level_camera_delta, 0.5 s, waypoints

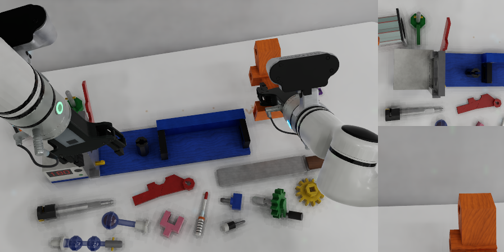R 167 690 437, -9 67 74, 99 -4 15, 40. L -132 559 243, 19 98 10, 96 -21 19, 55. Camera 785, 0 89 46, 100 0 0

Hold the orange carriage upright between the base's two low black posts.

R513453413546452495460 L664439492472466453501
